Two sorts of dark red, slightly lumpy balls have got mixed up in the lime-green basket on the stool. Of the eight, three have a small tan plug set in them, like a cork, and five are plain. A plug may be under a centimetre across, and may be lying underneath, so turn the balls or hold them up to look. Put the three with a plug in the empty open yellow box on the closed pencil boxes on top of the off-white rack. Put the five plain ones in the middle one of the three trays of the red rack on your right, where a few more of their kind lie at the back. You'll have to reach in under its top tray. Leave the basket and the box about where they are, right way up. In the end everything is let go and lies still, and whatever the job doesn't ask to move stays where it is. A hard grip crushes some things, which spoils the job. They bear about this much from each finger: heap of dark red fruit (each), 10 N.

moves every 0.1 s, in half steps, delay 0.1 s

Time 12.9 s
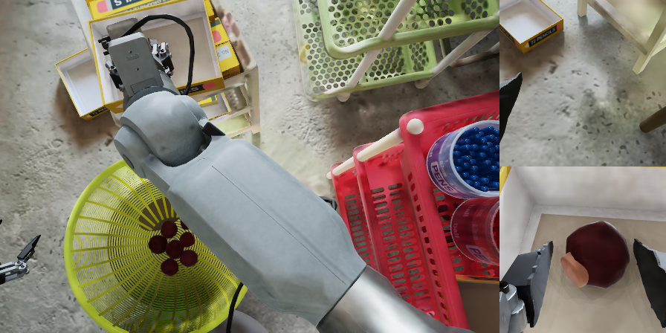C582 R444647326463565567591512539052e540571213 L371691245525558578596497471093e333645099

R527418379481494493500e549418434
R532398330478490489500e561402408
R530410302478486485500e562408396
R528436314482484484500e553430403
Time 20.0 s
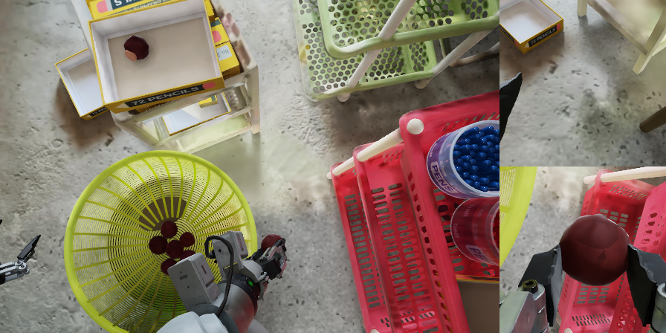C582 R518674240540585534582450530036e522529187 L371691245525558578596497471093e333645099

R731534424516568484500e562530511
R711526397511562480500e558530510
R667518395507550481500e548526507
R600512423502532488500e529518506
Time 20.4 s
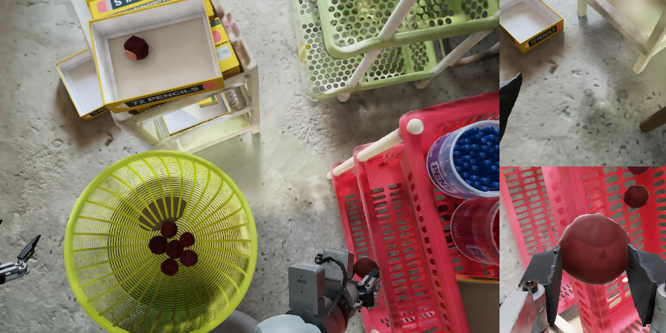C582 R561678223562576520578439488036e532533188 L371691245525558578596497471093e333645099

R539506462499514496500e512508502
R508502489
hold
hold
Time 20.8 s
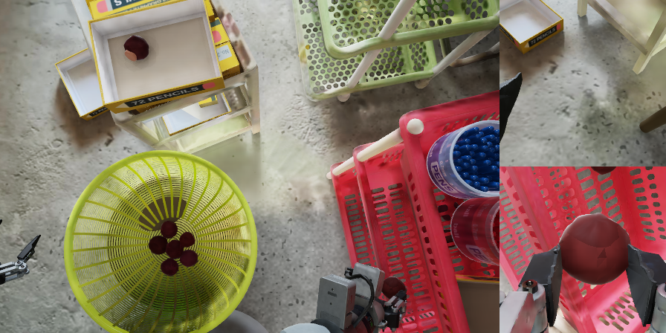C582 R566679219565575516576437483036e535536190 L371691245525558578596497471093e333645099

hold
R506506501500500498500e497506508
R527516504497498494500e492518527
R560530507494496487500e485534553
R588544507493492481500e478554574
R610554508491488477500e473576589
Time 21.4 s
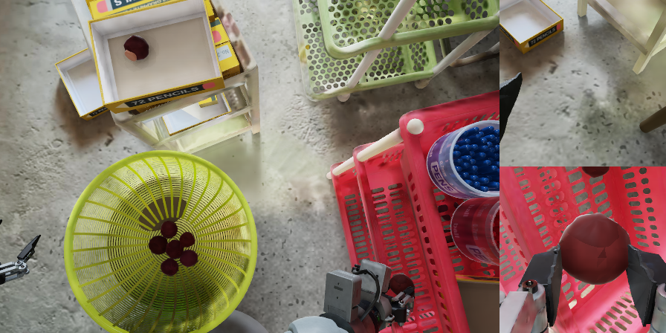C582 R576684221569570517572432487036e532543198 L371691245525558578596497471093e333645099

R626560506486482474500e469594595
R633560509484474472500e465614596
R628562508480466475500e465628590
R617564509474460477500e463638578
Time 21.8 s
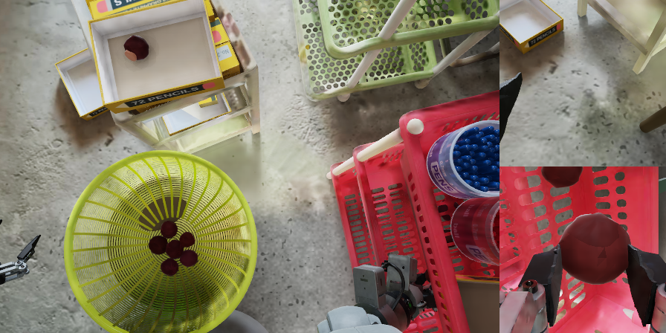C582 R600696224577559525560420507036e526563215 L371691245525558578596497471093e333645099

R600566510473456480500e465644564
R579566513471456484500e466642547
R558566508470458490500e470628531
R538560509473462494500e474610518
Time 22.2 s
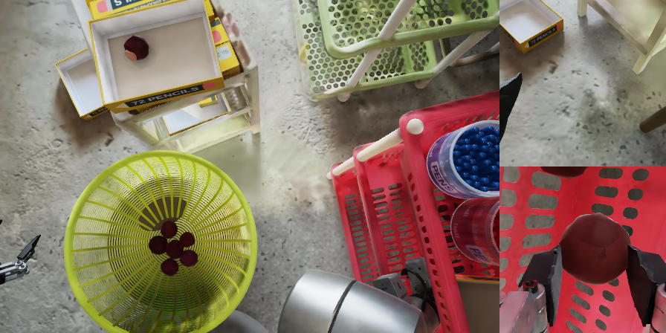C582 R615710226573558537544419539036e520588225 L371691245525558578596497471093e333645099

R525550502477472497500e479584509
R510532503486482500500e486552504
R505512503494492499500e494522501
hold
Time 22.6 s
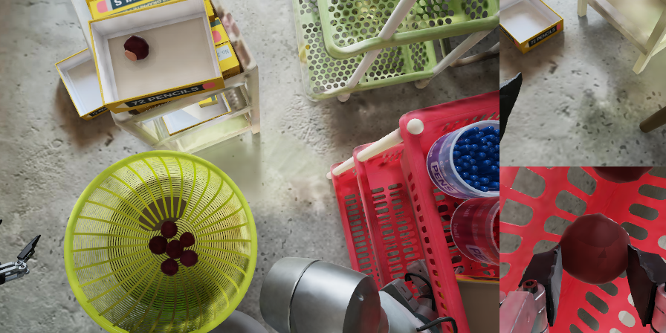C582 R618717226568561540537424553036e517600227 L371691245525558578596497471093e333645099

hold
hold
hold
R498502500500500500514
R498500500500500500514
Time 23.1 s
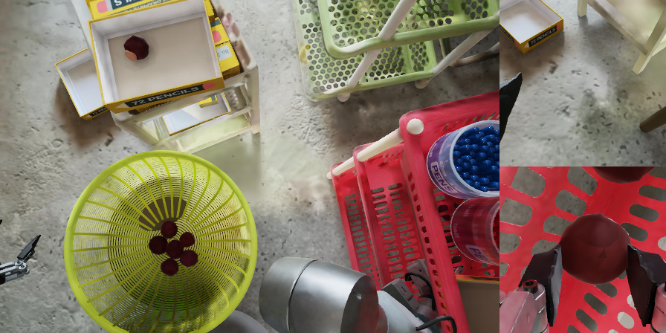C582 R618717227568561540537424553039e517600227 L371691245525558578596497471093e333645099

R498500500500500500511e523484495
Re523484495
hold
hold
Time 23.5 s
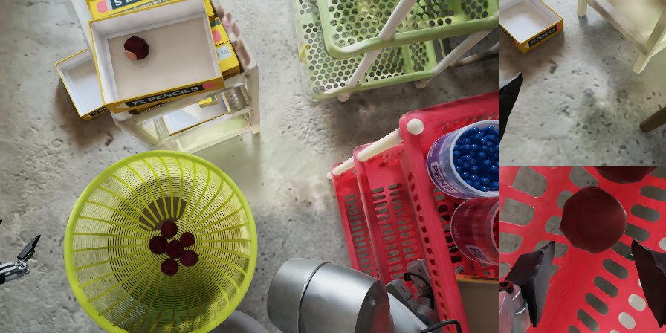C582 R618717227568561540537424553049e519599227 L371691245525558578596497471093e333645099

hold
hold
R500494500502502500500e508490499
R494480501510512501500e510468497
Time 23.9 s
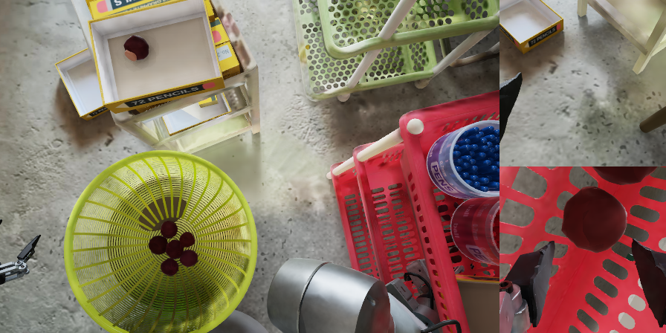C582 R618717227569561540537424553049e520596226 L371691245525558578596497471093e333645099

R486460500518522501500e515438492
R470446500525532502500e520408485
R453438495527540506500e525386474
R430436494528542514500e527370462
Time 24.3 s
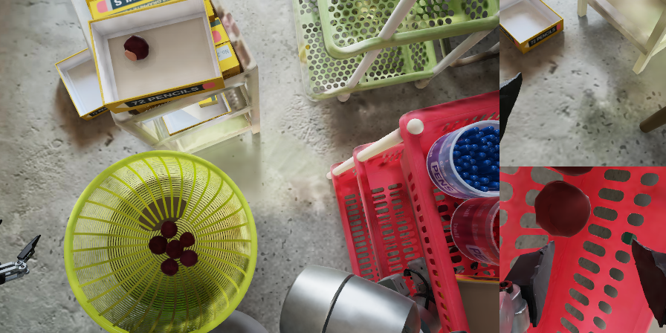C582 R614706226576556533547417531049e523582223 L371691245525558578596497471093e333645099

R410434491527542518500e528364445
R391434490525540521500e532364431
R375438490522536525500e533372418
R369440489518530528500e531384409
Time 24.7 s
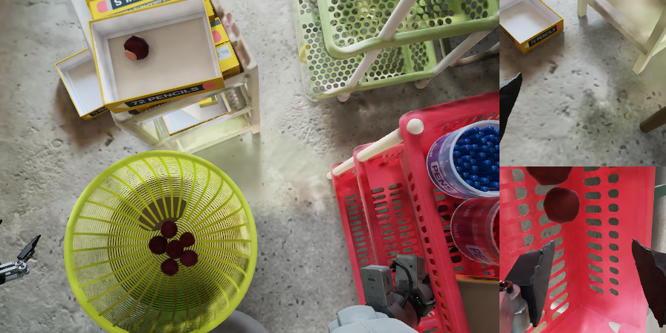C582 R595693222576561520563422500049e529557211 L371691245525558578596497471093e333645099

R369442491514522526500e529400407
R379446491512514525500e525418409
R398452493509508521500e522436418
R424462491506504515500e517454435
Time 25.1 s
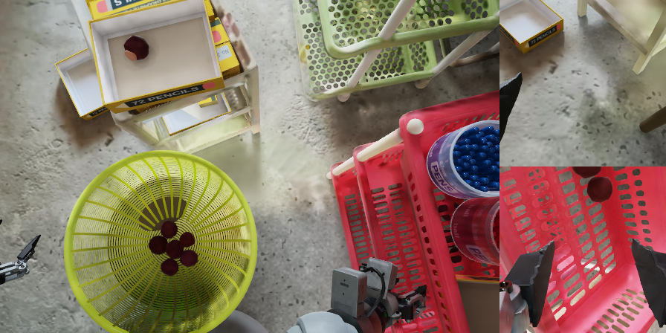C582 R572682219568572516573434485049e533540195 L371691245525558578596497471093e333645099

R453476495503502510500e510474460
R480490499e505488481
R494498503
hold
